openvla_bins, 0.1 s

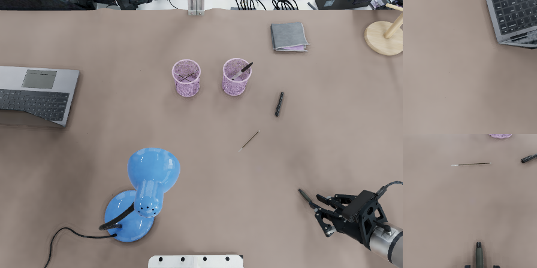R 328 194 739, -41 -20 89, 78 -59 22, 28. L -830 -10 605, -9 34 94, 94 33 -3, 87. Camera 796, 1 -34 -94

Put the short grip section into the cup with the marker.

127 128 131 128 128 128 82 128 128 128 128 128 128 255
